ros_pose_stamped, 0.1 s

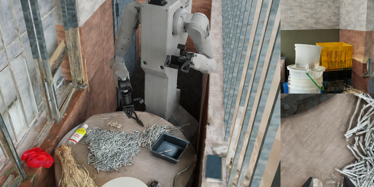R 386 -41 92, 13 21 -97, 74 63 24, 31. L 363 226 508, 97 0 23, 0 -100 0, 89. Camera 1737 765 1336, -73 -39 -56, -47 88 0
right_pose: {position: {x: 0.3855, y: -0.0410, z: 0.0917}, orientation: {x: 0.411, y: 0.903, z: 0.123, w: 0.017}}
right_gripper: {position: 0.0311}
left_pose: {position: {x: 0.3630, y: 0.2263, z: 0.5077}, orientation: {x: -0.621, y: 0.000, z: -0.784, w: 0.000}}
left_gripper: {position: 0.0891}

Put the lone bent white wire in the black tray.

right_pose: {position: {x: 0.3689, y: -0.0858, z: 0.0870}, orientation: {x: 0.411, y: 0.906, z: 0.102, w: 0.025}}
right_gripper: {position: 0.0317}
left_pose: {position: {x: 0.3631, y: 0.2264, z: 0.5077}, orientation: {x: -0.621, y: 0.000, z: -0.784, w: 0.001}}
